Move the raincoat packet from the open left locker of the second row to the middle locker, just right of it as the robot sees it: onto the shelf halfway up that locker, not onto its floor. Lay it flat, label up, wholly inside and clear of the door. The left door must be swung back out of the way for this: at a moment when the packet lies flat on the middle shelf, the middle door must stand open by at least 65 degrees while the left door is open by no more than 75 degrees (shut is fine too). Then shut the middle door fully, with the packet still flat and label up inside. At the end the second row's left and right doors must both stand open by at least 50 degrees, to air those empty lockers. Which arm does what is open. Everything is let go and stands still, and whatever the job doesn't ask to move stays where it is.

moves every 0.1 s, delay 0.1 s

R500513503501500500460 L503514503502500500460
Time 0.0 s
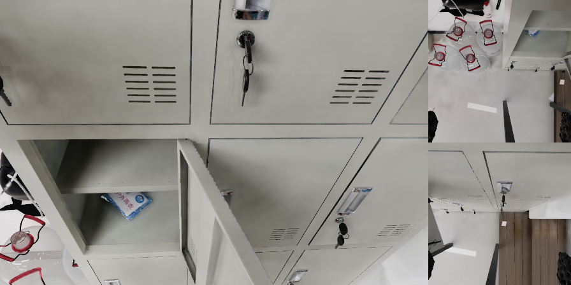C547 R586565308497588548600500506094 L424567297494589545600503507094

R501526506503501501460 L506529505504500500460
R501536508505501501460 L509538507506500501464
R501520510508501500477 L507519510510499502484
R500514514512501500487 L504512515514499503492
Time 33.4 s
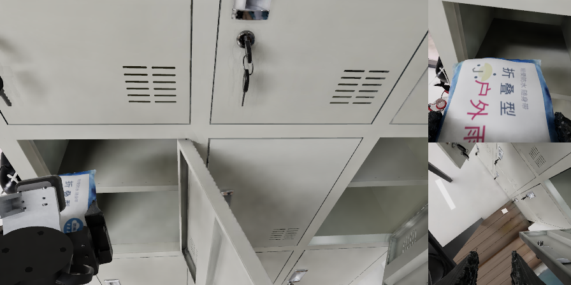C547 R580589279471591529558493581027 L455599306479539590597499523084

R449507536505506518500 L490464484497514502500
R461505532504507516500 L495467488499512501500
R461505533503508516500 L497467487499514502500
R458505535503508515500 L497471485497516503500
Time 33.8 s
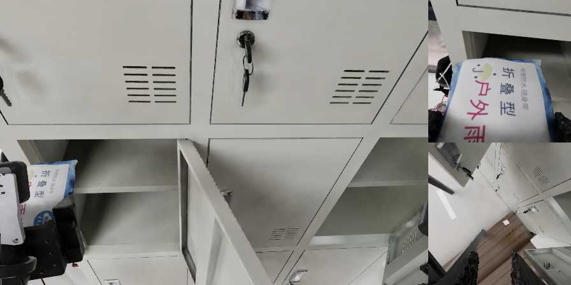C547 R569591283467588533559493580027 L450590303484539591599500517084

R449508535503506515500 L493464483498516502500
R460505531502507514500 L498466485501514501500
R460504533502508514500 L502466484501516500500
R455504533502507513500 L502468483500518501500
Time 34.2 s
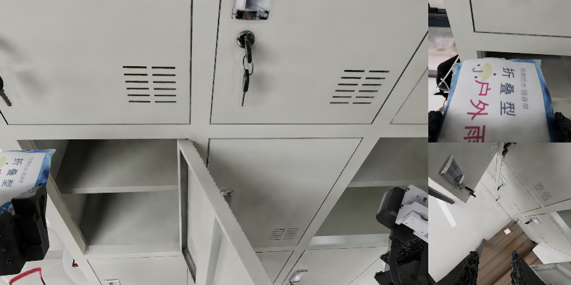C547 R559593287464586536561493579027 L445581301490539591599501511084

R444508532502504514500 L496460481500518501500
R455508529501504513500 L503464482502517500500
R455509530500506513500 L514476485502516500500
R450508530501505513500 L520491488500514500500
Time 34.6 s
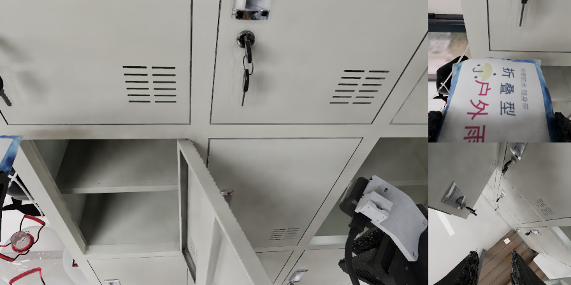C547 R549594291462584539563492577027 L439572299495539592600501505084

R440510530501503513500 L517495489500511500500
R451510526500503512500 L513491491502508500500
R451509521500503512500 L511489491503507500500
R447509514500503511500 L509489493503505500500
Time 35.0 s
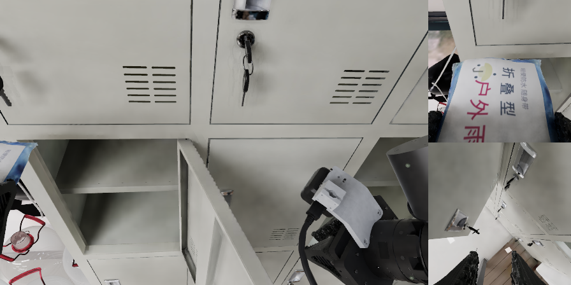C547 R539595295460581542564492576027 L441573298502542591600501498084

R438511509499501511500 L506490495503504500500
R436512503498502510500 L503494498
R438510500497503510500
R439507496497503510500
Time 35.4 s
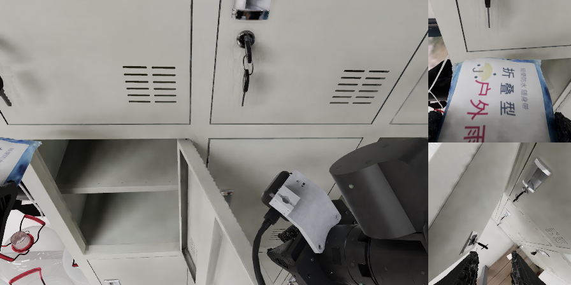C547 R527597293459580543563491577027 L444570296506539592600501493084

R438504497498504510500
R433500498498503511500
R432498499498503512500
R431498501498503512500
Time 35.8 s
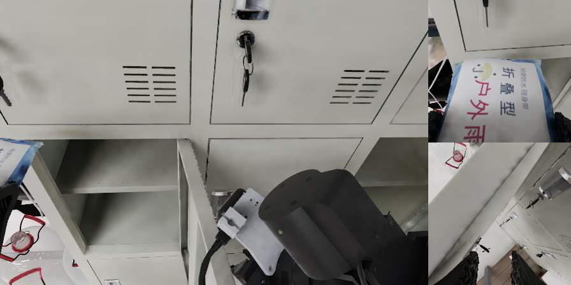C547 R515599289461581544564489576027 L444570296507539592600501492084

R429498502497502512500
R435499504497502512500
R436500506497501512500
R437502507497501511500
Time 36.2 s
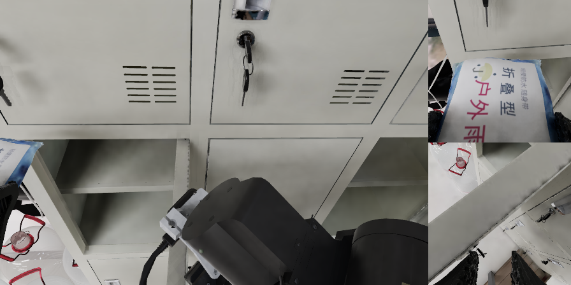C547 R502598289461580545565489575027 L444570296507539592600501492084

R435503508497500511500
R436505507496500510500
R442506507496500510500
R445506508496500510500
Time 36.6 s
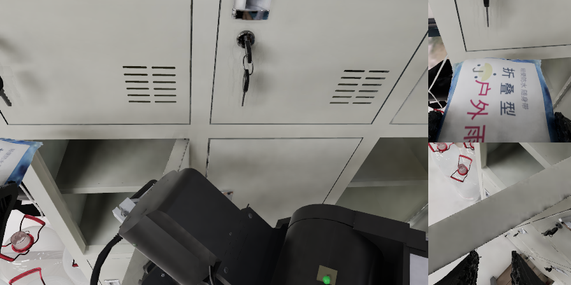C547 R491597291461580546566489575027 L444570296506539592600501493084

R449508507496499509500
R449509507496499509500
R457511504495499508500
R464513501495499508500
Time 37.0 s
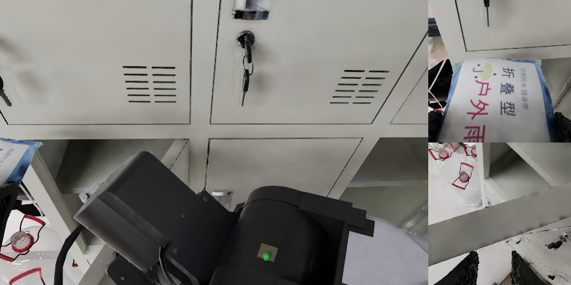C547 R484595294460578547566489574027 L444570296506539592600501493084

R482523496496503508500
R495532492497508509500
R505539488497511509500
R510537491498513511500
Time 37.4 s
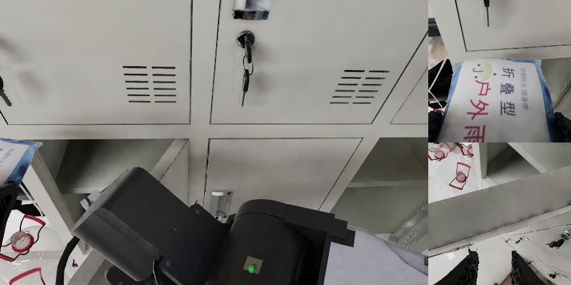C547 R486601293463579549569488571027 L444570296506539592600501493084

R507529498500515515500
R505528503501516516500
R502531510501516515500
R500534516501516514500
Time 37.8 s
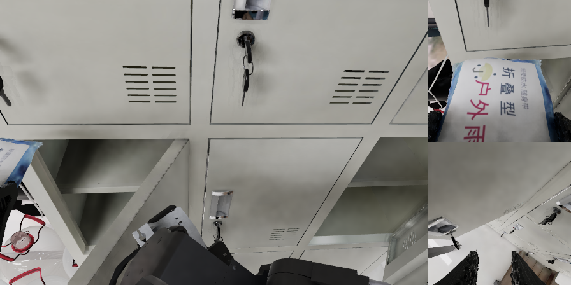C547 R496610291470577556579487560027 L444570296506539592600501493084

R499534519501515514500
R499537524500515513500
R500540529500515512500
R500544530499515511500
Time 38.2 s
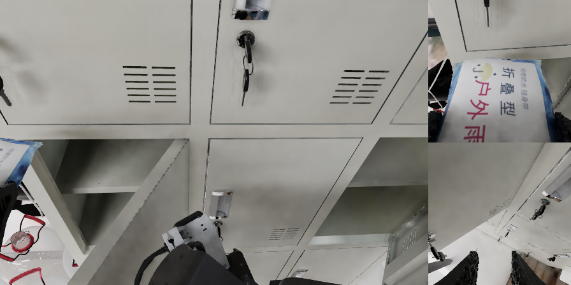C547 R502617296475573563587488547027 L444570296506539592600501493084

R501549528499514509500
R503551527499514509500
R503549527500513509500
R504549528500513509500
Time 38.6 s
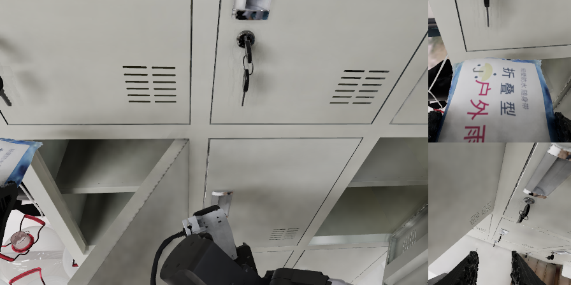C547 R507627305484572568593488534027 L444570296506539592600501493084

R505549528500513510500
R504547526500513510500
R501540518499509509500
R499536514499508509500
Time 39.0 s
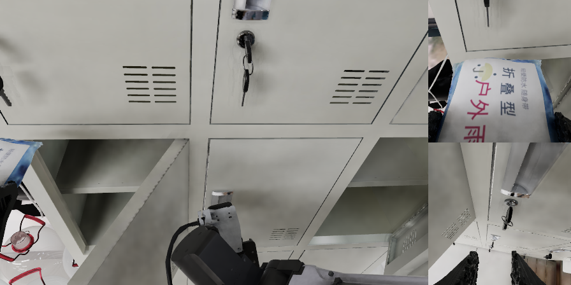C547 R511637313493570571597489521027 L444570296506539592600501493084

R499534512499507509500
R500535512499507508500
R501535510498506507500
R499532508498505507500
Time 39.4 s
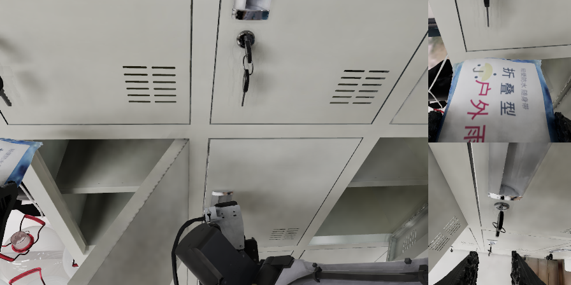C547 R514641317497569573599490514027 L444570296506539592600501493084

R497530507499504508500
R496529507499504508500
R497529507498503507500
R497529506498503507500
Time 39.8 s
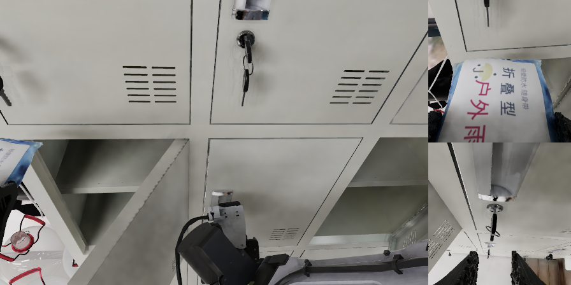C547 R515644319499568573599490510027 L444570296506539592600501493084

R497528506498503507500
R495525504498502507500
R493523503498502507500
R492522502498501507500
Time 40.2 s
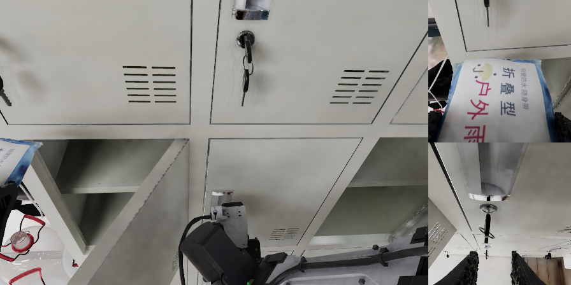C547 R516646320501568573599490508027 L444570296506539592600501493084

R492522502498501507500
R492522502498501507500
R492521502498501507500
R492519501498500507500
